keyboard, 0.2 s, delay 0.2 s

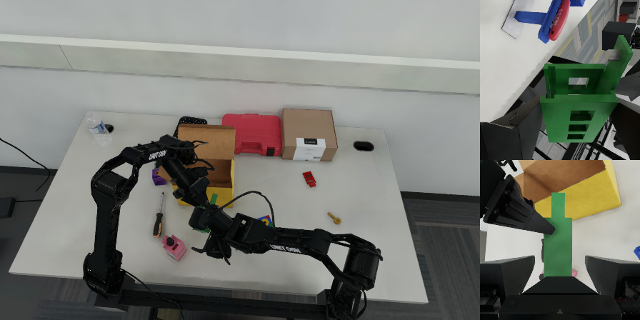R -69 868 346, -43 73 52, 82 56 -10, 62. L -101 890 401, 58 58 -57, 51 -81 -29, 52. Camera 1136, 2 84 55, 100 -2 0

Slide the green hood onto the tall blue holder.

R> a2 f4 w4 L> x41
